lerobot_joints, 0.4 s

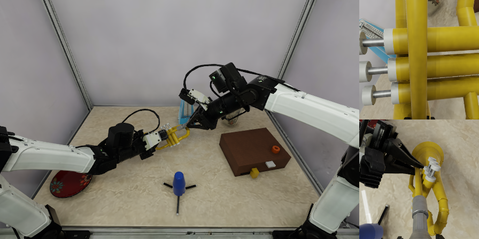R joints 46 97 98 -47 -18 -18, 280 -35 272, 23 69 -69, 95 -32 -1, 27. L joints -46 86 39 28 -5 40, 314 92 156, 71 -62 -34, -66 -41 -63, 10. Camera -170 7 659, 77 0 -64, 0 -100 0
{"right_j1.pos": 46.1, "right_j2.pos": 96.6, "right_j3.pos": 97.8, "right_j4.pos": -47.3, "right_j5.pos": -17.9, "right_j6.pos": -17.8, "right_grip.pos": 28, "left_j1.pos": -46.3, "left_j2.pos": 86.2, "left_j3.pos": 38.7, "left_j4.pos": 27.7, "left_j5.pos": -4.6, "left_j6.pos": 40.5, "left_grip.pos": 10}

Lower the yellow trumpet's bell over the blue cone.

{"right_j1.pos": 46.2, "right_j2.pos": 96.6, "right_j3.pos": 97.7, "right_j4.pos": -47.3, "right_j5.pos": -17.9, "right_j6.pos": -17.7, "right_grip.pos": 49, "left_j1.pos": -46.2, "left_j2.pos": 86.2, "left_j3.pos": 38.9, "left_j4.pos": 28.5, "left_j5.pos": -3.5, "left_j6.pos": 40.7, "left_grip.pos": 0}
